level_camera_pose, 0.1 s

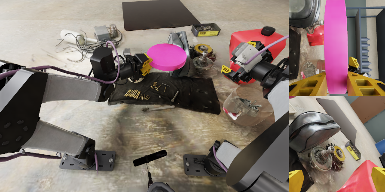R 323 300 405, -30 21 93, 56 -75 35, 77. L 16 334 426, 88 2 47, 1 -100 2, 21. Camera 553, -1 79 61, 100 1 0
R581575351470521593556425535077 L504584356588502547501400502021

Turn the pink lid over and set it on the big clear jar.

R593581349479538590583458537080 L517583353590506543506400502000
